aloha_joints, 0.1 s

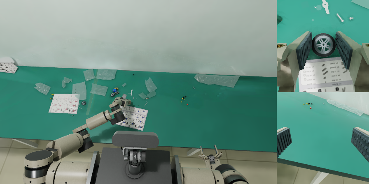R joints 52 -108 92 118 -63 13 -150, 226 -454 118, 94 -1 -35, 9 -95 29, 76. L joints -140 -108 150 -70 4 78 -46, 562 104 49, 52 -16 -84, -29 -96 0, 34. Camera -28 -13 1274, 48 2 -88, 5 -100 0
[-2.439, -1.888, 2.614, -1.217, 0.066, 1.368, -0.811, 0.45, 0.905, -1.889, 1.604, 2.054, -1.092, 0.222, -2.613, 1.00]

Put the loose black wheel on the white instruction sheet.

[-2.367, -1.933, 2.711, -1.314, 0.119, 1.463, -0.857, 0.26, 0.905, -1.889, 1.604, 2.054, -1.092, 0.222, -2.613, 1.00]
